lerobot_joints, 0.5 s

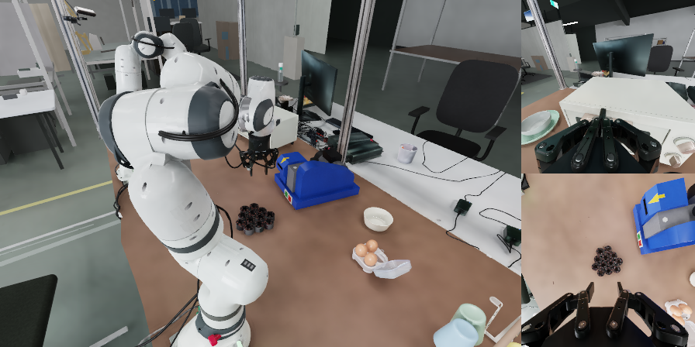R joints 22 -19 22 -137 12 124 -31, 314 -186 288, 3 10 -99, 94 -35 -1, 53. L joints 7 10 -18 -138 135 131 -153, 641 523 217, 88 38 -29, 40 -92 0, 0. Camera -126 -927 853, 43 71 -55, 86 -52 0
{"right_j1.pos": 22.3, "right_j2.pos": -19.3, "right_j3.pos": 22.1, "right_j4.pos": -137.4, "right_j5.pos": 11.8, "right_j6.pos": 124.0, "right_j7.pos": -31.4, "right_grip.pos": 60, "left_j1.pos": 7.5, "left_j2.pos": 9.7, "left_j3.pos": -17.6, "left_j4.pos": -137.8, "left_j5.pos": 134.6, "left_j6.pos": 130.7, "left_j7.pos": -153.0, "left_grip.pos": 0}

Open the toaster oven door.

{"right_j1.pos": 22.3, "right_j2.pos": -19.3, "right_j3.pos": 22.1, "right_j4.pos": -137.4, "right_j5.pos": 11.8, "right_j6.pos": 124.0, "right_j7.pos": -31.4, "right_grip.pos": 60, "left_j1.pos": 7.3, "left_j2.pos": 15.7, "left_j3.pos": -17.6, "left_j4.pos": -135.0, "left_j5.pos": 136.4, "left_j6.pos": 128.0, "left_j7.pos": -154.4, "left_grip.pos": 0}
